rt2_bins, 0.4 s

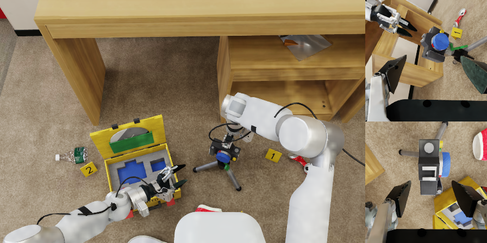R 552 -121 340, 3 3 -100, -90 43 -1, 61. L 422 58 318, 52 -83 -20, -44 -6 -89, 82. Camera -8 50 1581, 47 1 -88, 0 -100 -1

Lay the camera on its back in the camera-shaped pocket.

0 130 127 105 128 128 130 94 128 128 128 128 128 128 43
